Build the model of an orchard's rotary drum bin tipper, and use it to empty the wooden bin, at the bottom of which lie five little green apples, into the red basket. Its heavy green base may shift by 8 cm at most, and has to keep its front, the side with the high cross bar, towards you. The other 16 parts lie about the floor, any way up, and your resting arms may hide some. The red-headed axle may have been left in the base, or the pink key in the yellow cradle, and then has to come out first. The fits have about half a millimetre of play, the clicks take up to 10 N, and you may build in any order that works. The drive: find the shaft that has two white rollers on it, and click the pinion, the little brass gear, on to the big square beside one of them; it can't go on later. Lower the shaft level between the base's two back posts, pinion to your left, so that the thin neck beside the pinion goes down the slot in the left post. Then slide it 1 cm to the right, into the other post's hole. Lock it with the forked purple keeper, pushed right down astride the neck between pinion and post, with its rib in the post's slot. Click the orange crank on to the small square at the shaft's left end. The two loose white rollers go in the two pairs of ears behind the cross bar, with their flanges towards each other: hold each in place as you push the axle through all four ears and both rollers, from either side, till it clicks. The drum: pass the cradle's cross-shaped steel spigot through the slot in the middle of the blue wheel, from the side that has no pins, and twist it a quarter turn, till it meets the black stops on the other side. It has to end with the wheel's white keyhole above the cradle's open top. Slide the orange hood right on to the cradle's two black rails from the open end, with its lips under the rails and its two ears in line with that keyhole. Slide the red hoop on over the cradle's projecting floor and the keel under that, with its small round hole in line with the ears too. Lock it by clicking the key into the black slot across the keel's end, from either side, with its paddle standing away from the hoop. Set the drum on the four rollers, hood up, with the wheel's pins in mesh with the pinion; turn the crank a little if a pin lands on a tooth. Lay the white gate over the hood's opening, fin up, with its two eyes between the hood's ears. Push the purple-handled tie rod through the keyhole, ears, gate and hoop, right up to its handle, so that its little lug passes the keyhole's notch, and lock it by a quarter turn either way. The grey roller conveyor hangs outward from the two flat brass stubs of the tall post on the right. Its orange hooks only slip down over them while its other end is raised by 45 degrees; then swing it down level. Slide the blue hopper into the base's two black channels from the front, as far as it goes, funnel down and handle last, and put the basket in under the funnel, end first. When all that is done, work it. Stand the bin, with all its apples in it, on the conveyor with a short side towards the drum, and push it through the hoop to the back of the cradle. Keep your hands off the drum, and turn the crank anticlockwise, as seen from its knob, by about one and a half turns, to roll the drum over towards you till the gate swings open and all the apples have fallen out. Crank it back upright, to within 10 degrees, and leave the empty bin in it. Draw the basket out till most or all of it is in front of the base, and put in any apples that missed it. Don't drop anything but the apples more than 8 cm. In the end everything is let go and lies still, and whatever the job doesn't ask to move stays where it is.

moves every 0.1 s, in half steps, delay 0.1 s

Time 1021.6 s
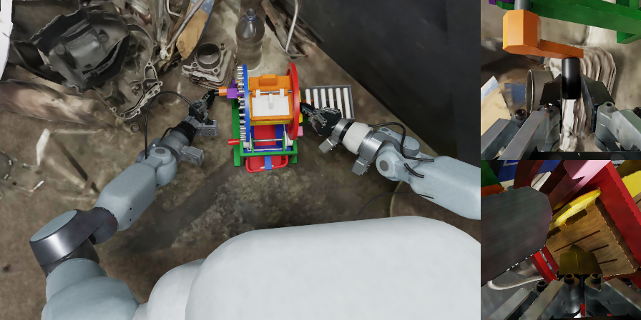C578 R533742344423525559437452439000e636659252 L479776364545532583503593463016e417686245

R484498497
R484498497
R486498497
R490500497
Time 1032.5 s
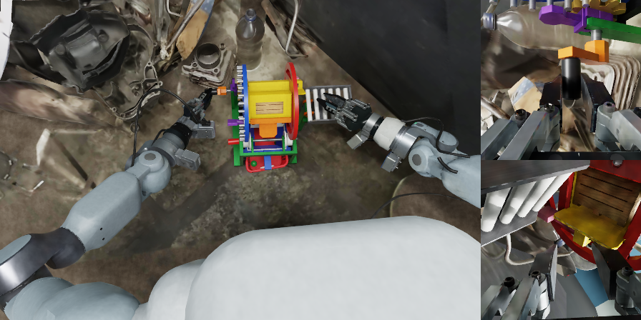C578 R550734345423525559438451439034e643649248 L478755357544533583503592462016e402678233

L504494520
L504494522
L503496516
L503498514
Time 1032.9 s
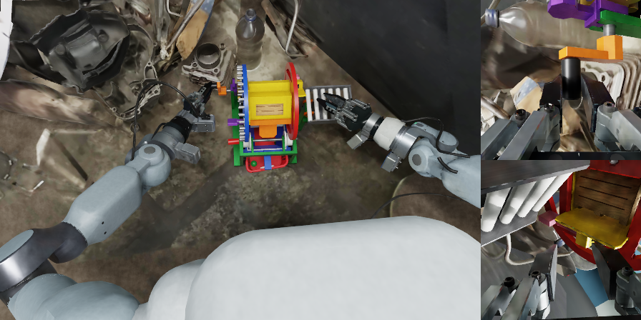C578 R550734345423525559438451439034e643649248 L478754361544532584503593462016e403678236

L503500514
L503502514
L503502512
L504500506
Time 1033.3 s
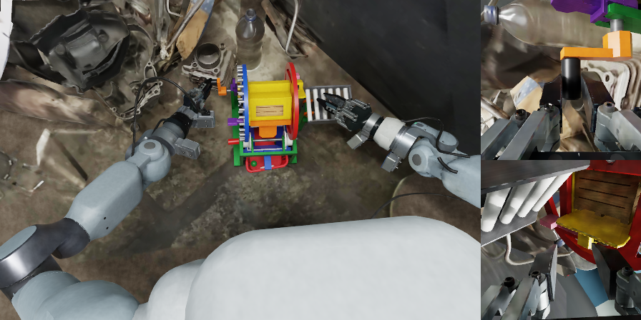C578 R550734345423525559438451439034e643649248 L478755364544532584503593463016e404679237

hold
L504498498
L504498498
L504498498
L504498498
L504498498
L504498498
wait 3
L503496484
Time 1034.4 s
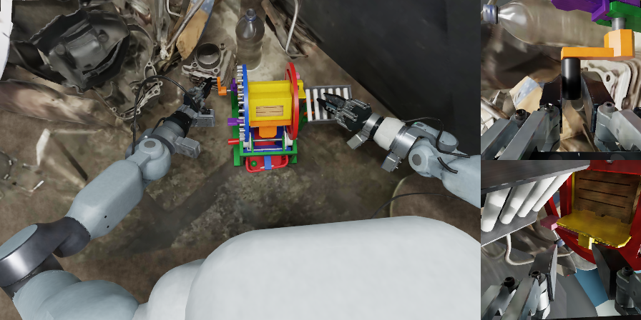C578 R550734345423525559438451439034e643649248 L478755364545532583503593462016e404679237

L502494470
L503498462
L503502462
L505508464
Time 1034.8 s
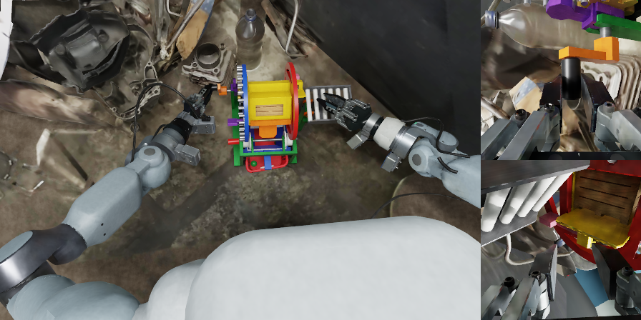C578 R550734345423525559438451439034e643649248 L478755358545533583503592462016e402678234

L505514466
L504518472
L504524474
L502532480
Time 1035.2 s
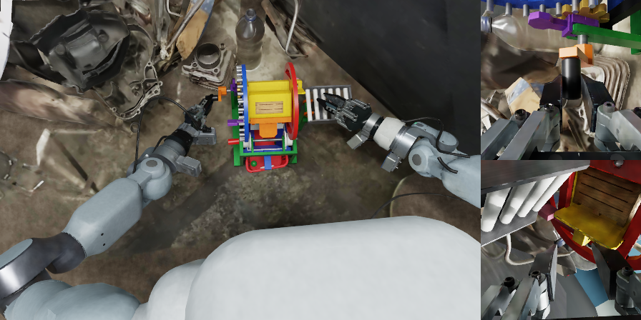C578 R550734345423525559438451439034e643649248 L479758352544532584504593462016e402678231

L502538480
L501544486
L501544492
L500544500
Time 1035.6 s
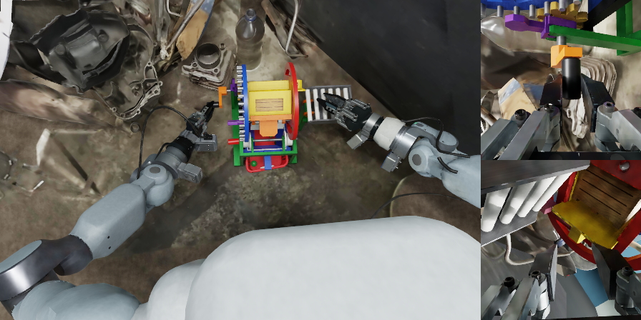C578 R550734345423525559438451439034e643649248 L479764350545532584504593463016e405681231

L497542508
L497540514
L496538520
L496532526
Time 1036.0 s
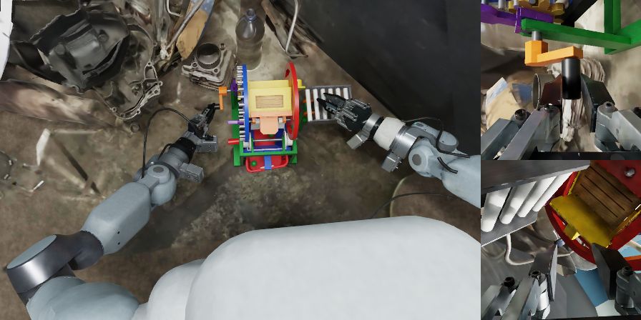C578 R550734345423525559438451439034e643649248 L479772352545532584504593463016e410684234

L496528530
L495522534
L495518536
L495510536
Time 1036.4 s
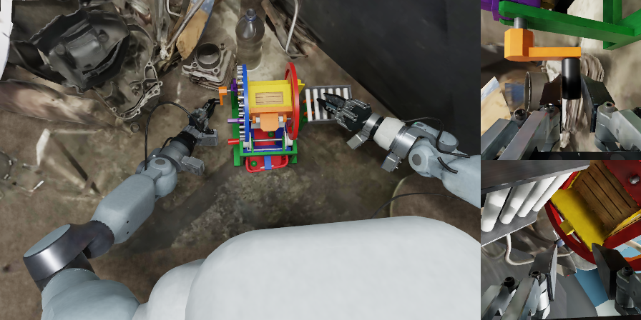C578 R550734345423525559438451439034e643649248 L479776358545532583504593462016e416687239

L495504538
L495498538
L495494538
L495486534
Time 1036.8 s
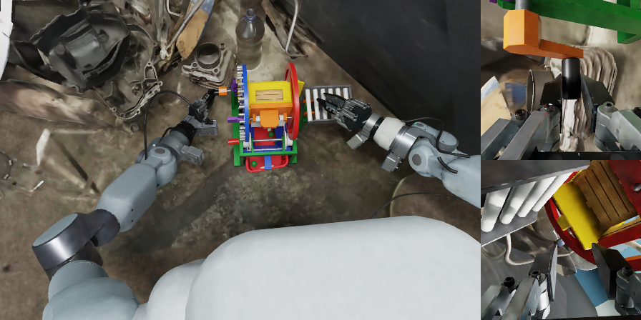C578 R550734345423525559438451439034e643649248 L479776365545532583504593463016e418687244

L496482532
L496474528
L496468530
L496458526
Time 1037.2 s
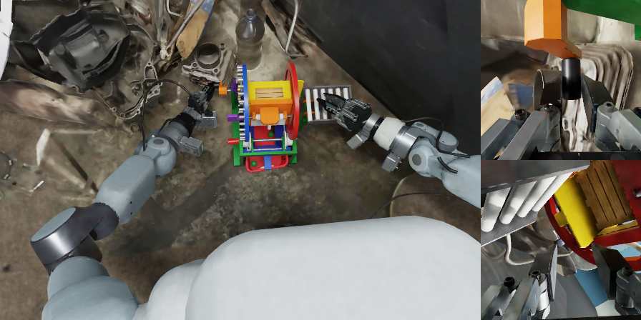C578 R550734345423525559438451439034e643649248 L479774369545533583503592462016e418686246

L496454520
L499452512
L500454504
L500456496
